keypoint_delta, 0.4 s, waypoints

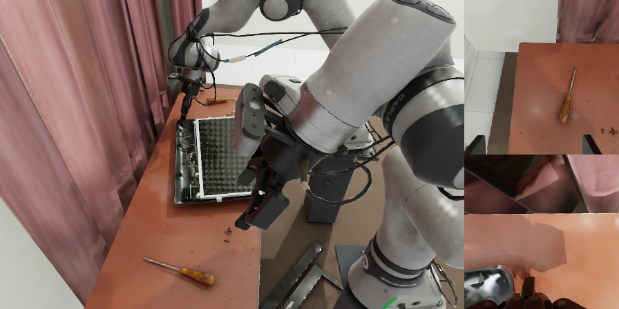R -209 783 1110, -29 90 -32, 2 34 94, 0. L 15 398 323, -50 87 0, 6 3 100, 89. Camera 811, 0 67 75, 100 0 0

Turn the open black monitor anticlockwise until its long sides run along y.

R488504455494494489492498497
